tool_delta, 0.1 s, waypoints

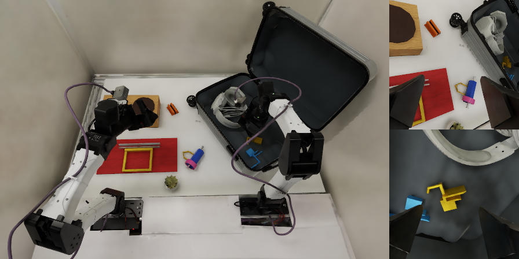R 287 835 523, -20 95 25, 57 -9 81, 87. L -181 685 471, 38 42 82, 86 -48 -15, 86. Camera 950, 1 86 52, 100 -2 0

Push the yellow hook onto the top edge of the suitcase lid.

R486507508510497484500
